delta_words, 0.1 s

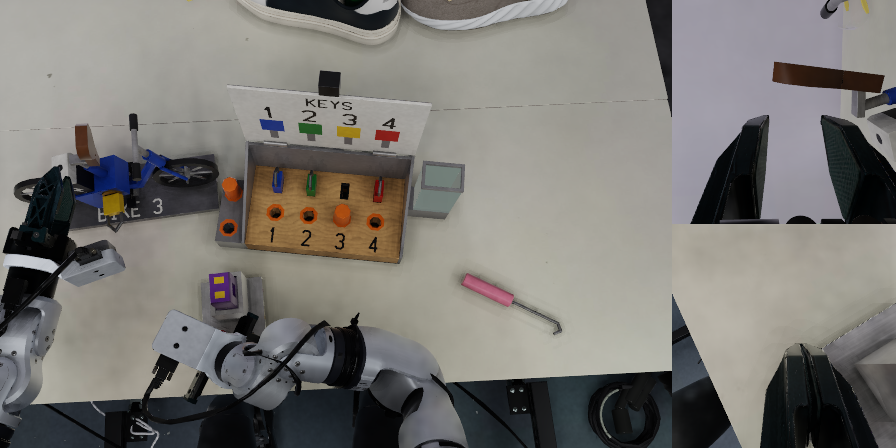R -178 795 58, -59 77 26, 40 0 91, 0. L -308 639 225, 13 2 99, -8 100 -1, 30. Camera 835, 0 96 27, 100 0 0

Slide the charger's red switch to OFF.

R left 11 down 16 away 4 tipaway 0 L left 8 down 14 away 2 tipnear 5 cw 4 tipleft 9 open 6
